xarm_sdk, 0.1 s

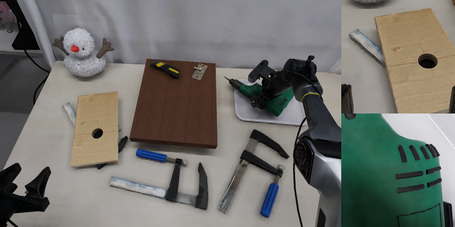R 592 -322 46, 36 2 -93, 73 -63 27, 99. L 195 296 192, 90 -1 -43, -1 -100 0, 67. Camera 90 -34 664, 53 6 -85, 11 -99 0
right.set_servo_cartesian([591.9, -321.9, 46.2, 164.0, -14.0, 53.3])
right.set_gripper_position(841)
left.set_servo_cartesian([194.6, 296.2, 191.7, -179.7, -64.5, -1.1])
left.set_gripper_position(568)

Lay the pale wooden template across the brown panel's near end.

right.set_servo_cartesian([584.0, -322.9, 50.9, 165.1, -13.2, 53.5])
right.set_gripper_position(847)
left.set_servo_cartesian([230.5, 274.0, 176.5, -186.7, -49.3, 4.1])
left.set_gripper_position(563)
